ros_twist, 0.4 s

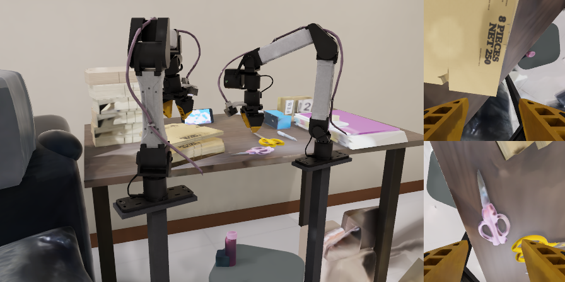R 205 -151 100, 0 0 -100, 94 -35 0, 63. L 235 133 172, 6 -14 -99, -91 -42 0, 58. Camera -859 632 433, 83 -48 -28, -50 -86 -1

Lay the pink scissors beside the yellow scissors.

right_twist: {linear: {x: -0.008, y: 0.010, z: -0.035}, angular: {x: 0.00, y: 0.00, z: 0.30}}
right_gripper: {position: 0.064}
left_twist: {linear: {x: 0.000, y: 0.000, z: 0.000}, angular: {x: 0.00, y: 0.00, z: 0.00}}
left_gripper: {position: 0.058}
